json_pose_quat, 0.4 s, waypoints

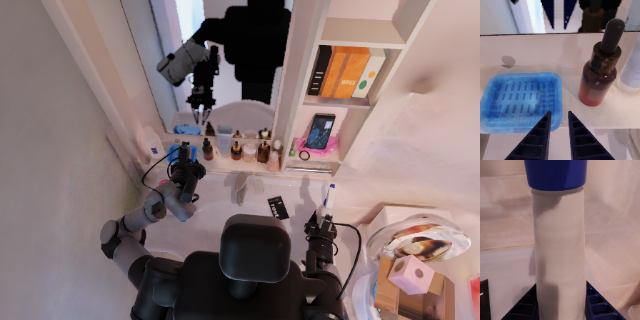R 365 -308 120, 97 -14 -22, -14 -99 0, 41. L 471 218 285, 87 1 -49, 1 -100 -1, 21. Camera -112 0 1238, 53 3 -85, 8 -100 1
{"right": {"position": [0.365, -0.308, 0.120], "rotation": [0.044, 0.779, -0.058, 0.623], "gripper": 0.041}, "left": {"position": [0.471, 0.218, 0.285], "rotation": [0.004, -0.864, -0.001, -0.503], "gripper": 0.021}}

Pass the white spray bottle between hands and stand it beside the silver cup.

{"right": {"position": [0.367, -0.306, 0.124], "rotation": [0.042, 0.776, -0.056, 0.627], "gripper": 0.020}, "left": {"position": [0.471, 0.218, 0.284], "rotation": [0.003, -0.865, -0.002, -0.503], "gripper": 0.022}}
